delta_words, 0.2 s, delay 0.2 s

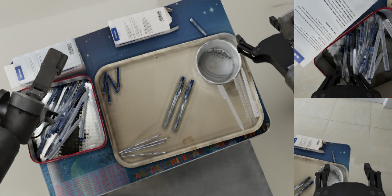R 224 947 286, -38 57 73, 88 -3 48, 72. L -243 1093 144, -8 98 18, 90 15 -40, 16. Camera 1151, 0 99 15, 100 0 0

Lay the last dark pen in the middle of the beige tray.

L left 11 down 34 near 6 tipnear 8 cw 5 open 1
